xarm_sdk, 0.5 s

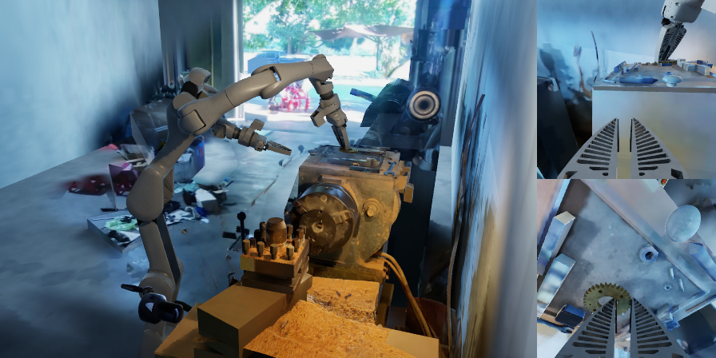R 612 121 341, 36 19 -91, -46 89 0, 22. L 361 254 268, 95 -2 -33, -2 -100 -1, 20. Base. Camera 455 -1864 905, -8 94 -34, 100 9 0
right.set_servo_cartesian([611.6, 120.7, 340.9, 179.8, 24.0, -153.0])
right.set_gripper_position(156)
left.set_servo_cartesian([361.4, 254.0, 267.7, -178.4, -70.9, -2.7])
left.set_gripper_position(141)
base.move(0.0, 0.0, 0.0)

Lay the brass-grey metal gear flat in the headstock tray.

right.set_servo_cartesian([611.4, 120.3, 338.1, 179.5, 23.7, -153.2])
right.set_gripper_position(77)
left.set_servo_cartesian([361.3, 254.0, 267.8, -178.4, -70.9, -2.7])
left.set_gripper_position(140)
base.move(0.0, -0.1, 0.0)
